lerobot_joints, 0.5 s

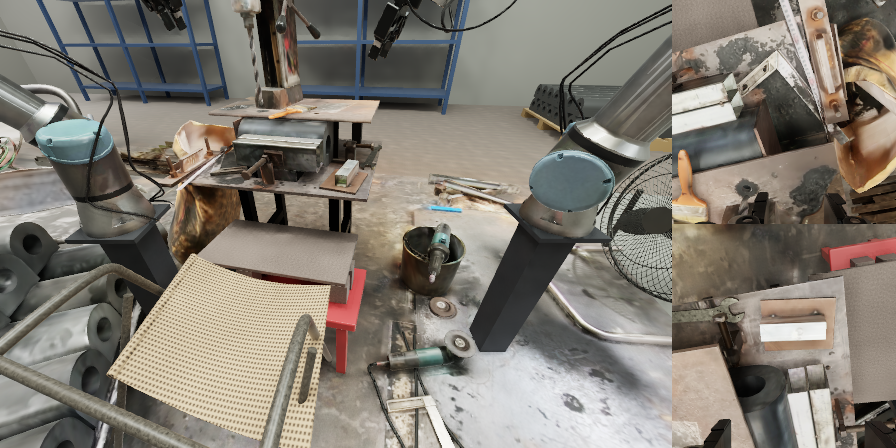R joints 134 -107 111 -117 -80 -22, 213 -100 341, 16 39 -91, -93 38 0, 87. L joints 41 -127 109 -93 -82 -20, 326 428 413, 33 -17 -93, 46 89 0, 40. Camera -560 -1 379, 82 0 -57, 0 -100 0
{"right_j1.pos": 133.6, "right_j2.pos": -107.0, "right_j3.pos": 111.2, "right_j4.pos": -117.2, "right_j5.pos": -80.4, "right_j6.pos": -22.3, "right_grip.pos": 100, "left_j1.pos": 41.4, "left_j2.pos": -126.8, "left_j3.pos": 109.1, "left_j4.pos": -92.7, "left_j5.pos": -82.5, "left_j6.pos": -19.8, "left_grip.pos": 46}

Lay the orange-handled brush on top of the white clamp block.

{"right_j1.pos": 133.0, "right_j2.pos": -108.0, "right_j3.pos": 111.9, "right_j4.pos": -116.7, "right_j5.pos": -79.8, "right_j6.pos": -22.7, "right_grip.pos": 100, "left_j1.pos": 41.4, "left_j2.pos": -126.8, "left_j3.pos": 109.1, "left_j4.pos": -92.7, "left_j5.pos": -82.5, "left_j6.pos": -19.8, "left_grip.pos": 45}
